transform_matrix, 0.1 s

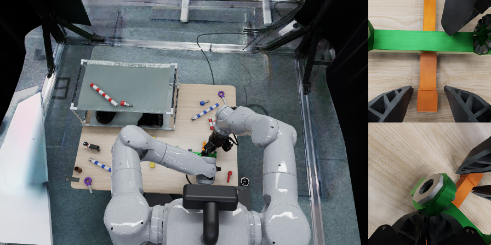R 361 -48 22, -36 24 -90, -57 70 42, 0. L 282 -21 18, 27 -2 -96, -2 -100 1, 39. Camera -23 53 1304, 38 2 -92, 5 -100 0
right matrix: -0.736 -0.574 -0.359 0.361 -0.668 0.703 0.245 -0.048 0.112 0.420 -0.901 0.022; gripper: 0.000
left matrix: 0.962 -0.019 0.273 0.282 -0.015 -1.000 -0.017 -0.021 0.274 0.012 -0.962 0.018; gripper: 0.039

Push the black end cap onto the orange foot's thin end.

right matrix: -0.736 -0.574 -0.360 0.362 -0.668 0.703 0.244 -0.048 0.113 0.420 -0.900 0.021
left matrix: 0.964 -0.022 0.267 0.277 -0.019 -1.000 -0.015 -0.021 0.267 0.010 -0.964 0.028
